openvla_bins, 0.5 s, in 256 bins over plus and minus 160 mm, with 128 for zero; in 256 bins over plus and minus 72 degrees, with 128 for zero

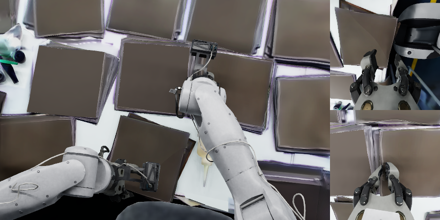R 108 -86 1306, 8 -26 96, 99 17 -4, 8. L -90 193 1194, 39 23 89, -10 97 -21, 48. Camera 1284, 0 -21 -98

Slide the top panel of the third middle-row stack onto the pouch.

128 128 128 128 128 128 0 52 92 98 128 124 95 101
